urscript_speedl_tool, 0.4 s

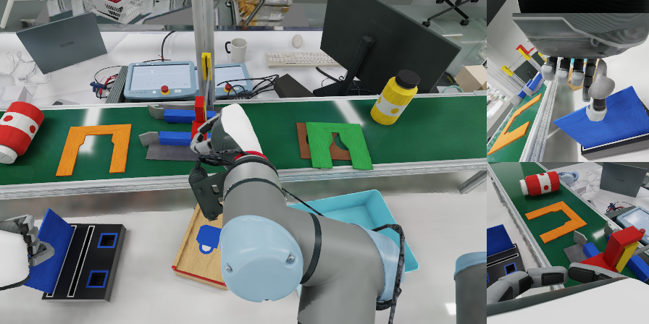R -68 449 369, -79 48 39, 44 0 90, 0, tips -24 112 197, -22 128 202, -33 93 138, -54 91 136, -77 93 132. L -440 646 194, -6 87 49, 100 3 8, 18, tips 4 111 194, 7 147 197, 21 107 130, 41 110 127, 63 116 119. Camera 825, 4 83 56, 100 -5 0

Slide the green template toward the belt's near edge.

speedl(in_tool([0.000, 0.000, 0.000, 0.00, 0.00, 0.00]), a=5) # right
rq_move(255) # right
set_thumb([0.000, 0.000, 0.000]) # right
set_index([0.000, 0.000, 0.000]) # right
set_middle([0.000, 0.000, 0.000]) # right
set_ring([0.000, 0.000, 0.000]) # right
set_little([0.000, 0.000, 0.000]) # right
speedl(in_tool([0.004, -0.001, -0.038, 0.00, 0.00, 0.00]), a=5) # left
rq_move(192) # left
set_thumb([0.000, 0.000, 0.000]) # left
set_index([0.000, 0.000, 0.000]) # left
set_middle([0.000, 0.000, 0.000]) # left
set_ring([0.000, 0.000, 0.000]) # left
set_little([0.000, 0.000, 0.000]) # left
